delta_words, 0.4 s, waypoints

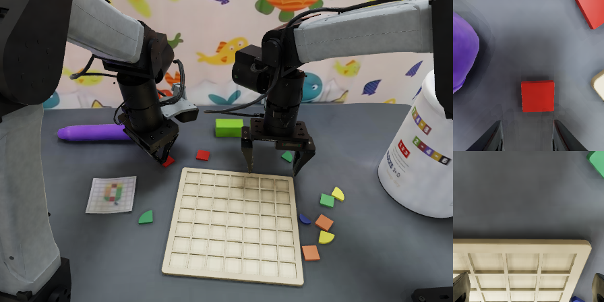R 120 481 445, 0 98 -20, 100 -1 -5, 85. L -110 488 479, 8 99 9, 72 1 -70, 37. Camera 521, 5 70 71, 100 -6 0

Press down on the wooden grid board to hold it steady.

R left 2 down 5 near 2 tipnear 1 cw 1 close 1 L right 5 down 4 near 1 tipaway 0 close 1
